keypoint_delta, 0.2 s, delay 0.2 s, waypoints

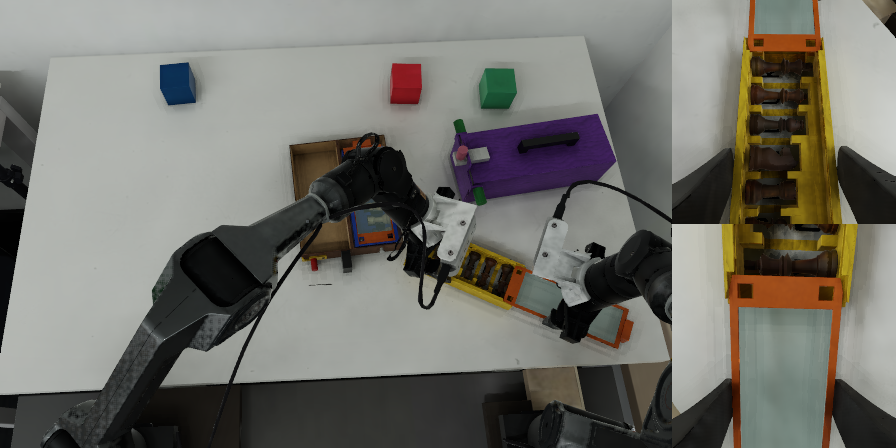R 329 823 200, -10 99 6, 42 -1 91, 63. L 173 816 273, 58 77 -27, -43 1 -90, 69. Camera 853, 0 93 37, 100 0 0

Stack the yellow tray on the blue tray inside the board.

R487499508512500536480502461 L499500499518500537484500465
